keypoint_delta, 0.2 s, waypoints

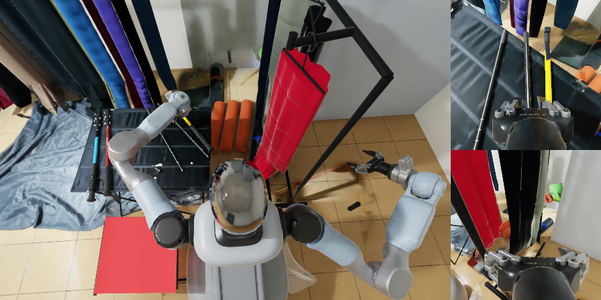R 567 1012 479, -44 60 67, 84 0 55, 104. L -302 1157 790, -24 92 29, 77 0 64, 35. Camera 1232, -2 89 46, 100 2 0

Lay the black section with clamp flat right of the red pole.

L477530524504501502499502495
